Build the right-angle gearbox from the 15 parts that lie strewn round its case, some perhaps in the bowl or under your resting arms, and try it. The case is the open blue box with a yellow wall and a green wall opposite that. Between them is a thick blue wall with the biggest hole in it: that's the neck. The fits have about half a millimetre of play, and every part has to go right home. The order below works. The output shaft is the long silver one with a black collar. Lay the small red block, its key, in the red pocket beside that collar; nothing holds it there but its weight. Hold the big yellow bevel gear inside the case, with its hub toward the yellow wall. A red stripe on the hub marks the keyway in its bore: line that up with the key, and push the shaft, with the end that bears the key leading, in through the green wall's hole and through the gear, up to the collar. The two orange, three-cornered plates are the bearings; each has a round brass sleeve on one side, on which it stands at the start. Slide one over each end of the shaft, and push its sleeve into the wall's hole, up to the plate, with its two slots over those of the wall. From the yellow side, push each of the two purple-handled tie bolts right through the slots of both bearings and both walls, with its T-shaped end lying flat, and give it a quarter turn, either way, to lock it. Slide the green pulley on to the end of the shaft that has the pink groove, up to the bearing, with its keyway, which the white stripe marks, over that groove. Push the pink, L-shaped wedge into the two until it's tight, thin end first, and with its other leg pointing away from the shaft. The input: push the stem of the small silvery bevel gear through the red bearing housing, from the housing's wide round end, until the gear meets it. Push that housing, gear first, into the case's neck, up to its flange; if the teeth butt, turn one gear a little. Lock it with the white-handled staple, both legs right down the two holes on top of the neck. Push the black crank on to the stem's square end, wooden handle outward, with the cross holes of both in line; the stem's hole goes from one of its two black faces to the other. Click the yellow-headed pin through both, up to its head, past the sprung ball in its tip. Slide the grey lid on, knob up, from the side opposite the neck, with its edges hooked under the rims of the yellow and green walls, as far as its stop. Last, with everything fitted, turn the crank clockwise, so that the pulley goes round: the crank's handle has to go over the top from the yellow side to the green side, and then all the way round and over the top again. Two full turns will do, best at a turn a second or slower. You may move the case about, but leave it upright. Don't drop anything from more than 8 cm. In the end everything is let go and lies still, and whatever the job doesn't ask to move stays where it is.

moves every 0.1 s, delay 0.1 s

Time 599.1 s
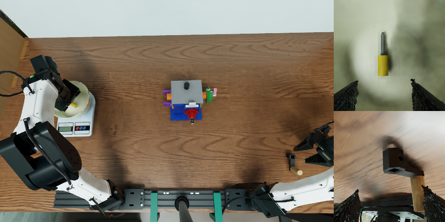C571 R618685270452586483568524431055 L396673325471594520553498585043

R499517503 L501526493496498498500
R490516497 L503527490495499497500
R488515496 L503525491496499498500
R487514496 L503524491496500498500
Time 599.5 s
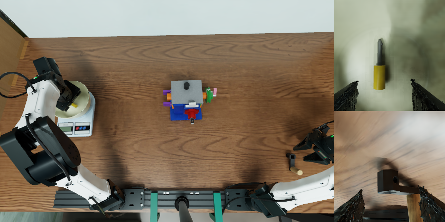C571 R620690271455588485568523431050 L394678327471593520552498585043

R488512497 L503523490496500498495
R488511498 L503521490496500498495
R488511498 L503520490496500498500
R489509498 L504519489495500497500
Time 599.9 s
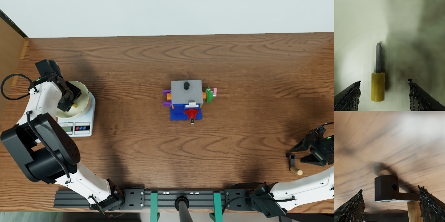C571 R619693270455588485568523430050 L393682327470593521551497586039

R490508498 L504519489495500497500
R490507498 L504519490496501498500
R491506499 L504516491497501498500
R491505499 L505515490496501498500
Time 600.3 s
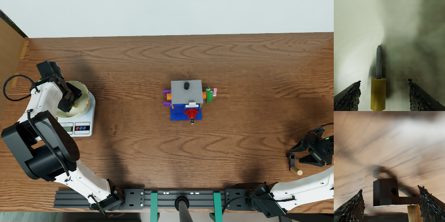C571 R619694270455588485568523430050 L392684328470593520551498586039

R492505499 L506514489496501498500
R492505499 L506513489496501498500
R492505499 L506512489496501498500
R492505500 L506511490496501498500
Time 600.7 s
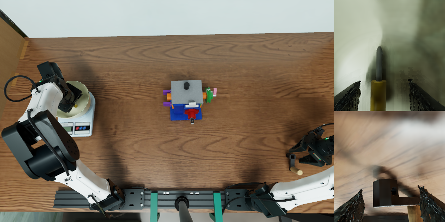C571 R619694270455588485568523430050 L392685327470593520551498586039

R492505500 L506511489496501498500
R493504500 L506511490496501498500
R493503500 L506511490496501498500
R493503500 L506511490496501498500
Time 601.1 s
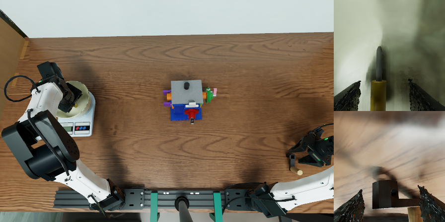C571 R618695270455588485568523430050 L392685327470593520551498586039

R494503501 L506511490496501498500
R494502501 L506511490496501498500
R494502501 L505510491496501498500
R494503501 L504506494497501498500
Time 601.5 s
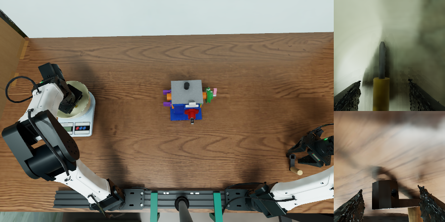C571 R618695269455588485568523430050 L393686326471594518551499586039

R494502501 L503503496
R494502501 L503502497
R494503501 L503502497
R494503501 L503502497
R494502501 L503502497
R494502501 L503502497
R494503501 L503502497
R494503501 L502502498
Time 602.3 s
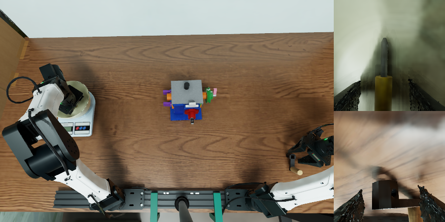C571 R618695270455588485568523430050 L393687325472594517551499586039

R494502501 L502501499
R494502501
R494502501
R494502501
R494503501
R494503502 L501500500500500500462
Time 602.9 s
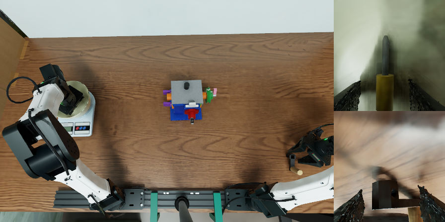C571 R618695270455588485568523430050 L393687325472595517551500586039

R493503503 L501500500501500500462
R493503503 L501500500501500500487
R493503503 L501501499500500500488
R493503502 L501501499500500500488
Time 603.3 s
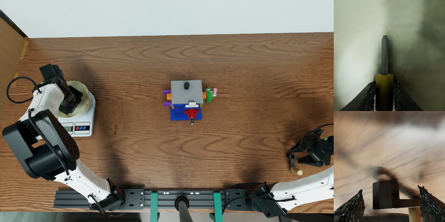C571 R618695270455588485568523430050 L394687325472595517551500586013

R494503502 L501501499500500500488
R495502502
R495502501
R496501502
R495501501
R496501502
R496501501
R496501501
R496501502
R496501501
R496501501
R496501501
R496501501
R496501502
R496501502
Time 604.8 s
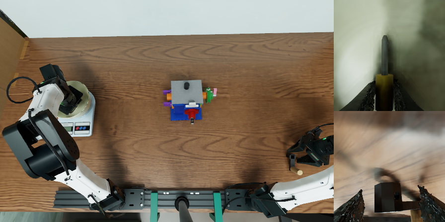C571 R617695270454588485568523430050 L394687325472595517551500586013

R497501501
R498501500
hold
hold
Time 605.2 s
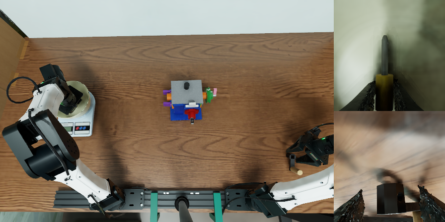C571 R617696270454587485568524430050 L394687325472595517551500586013

R499500500500500500460 L501492499
R499500500500500500460 L501483500
R499500501500500500472 L500474502
R500500500500499500478 L498465504
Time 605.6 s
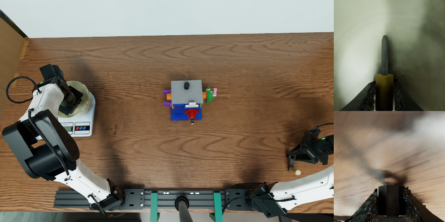C571 R616696270454587485568524430024 L394687324473595514551502586013

R500500500500500500478 L495460510505500502490
R500499500500500500478 L493455515508500504490
L492455516509500504490
L493461515509500504490
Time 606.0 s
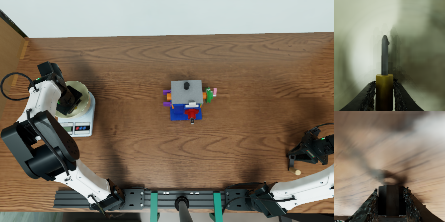C571 R616696270454587485568524430024 L395683322475596510551504586013

L493464514509500504490
L493465512508500504490
L493463512508500504490
L493461513508500504490
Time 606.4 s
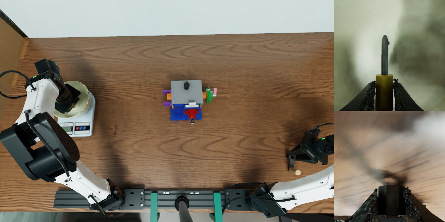C571 R616696270454587485568524430024 L395680322475596510551504586013

L493461513508500504490
L493463513509500504490
L493466512509500504490
L494469511508500504490
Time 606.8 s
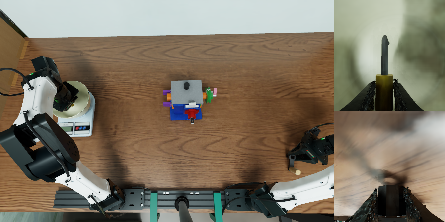C571 R616696270454587485568524430024 L395678323475596511551504586013

L494470511508500504490
L494471511508500504490
L494471511508500504490
L494471511508500504490
L494471511508500504490
L494471511508500504490
L494471510508500504490
L494471510507500504490
L495476509506500503490
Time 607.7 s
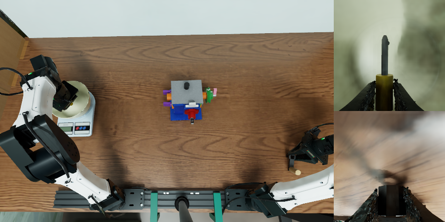C571 R616696270454587485568524430024 L394674324474596513552502586013

L496482507505500502490
L496485505504500502490
L496485506504500502490
L496485505504500502490
L496485505504500502490
L496485505504500502490
L496485505504499502490
L497485505504499502490
L497486505504499502490
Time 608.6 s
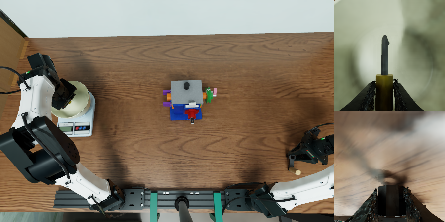C571 R616696270454587485568524430024 L394673324473595514552502585013

L497487504504499502490
L497488504503499501490
L498488503503499501490
L497489504503499501490
L497490504503499501490
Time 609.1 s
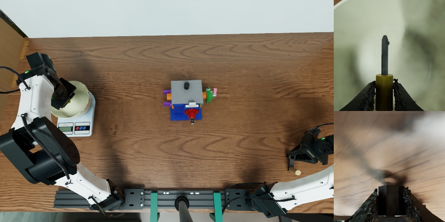C571 R616696270454587485568524430024 L394673325473595515552502585013

L497490504503499501490
L498490504503500501490
R500493501 L502480503503503501490
R500485501 L506472501503506501490
R490478504505496494490 L521464497503519501490
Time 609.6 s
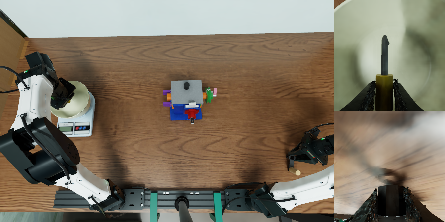C571 R615695269452586484567524430024 L394671324473595514553502585013

R483472509510493487490 L535462495503531501490
R460475511515487480490 L548472490502540500490
R444485511518484476490 L558489486498546499490
R433490509518482475490 L561506483495549498490
